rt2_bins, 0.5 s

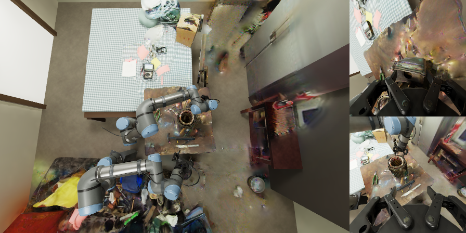R 595 156 424, 9 61 -78, 99 -14 0, 87. L 551 572 159, -38 3 -93, 92 -7 -38, 84. Camera 480 245 1391, -5 14 -99, 94 35 0

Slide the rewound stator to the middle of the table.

0 128 128 128 128 128 128 0 124 129 128 127 128 135 13
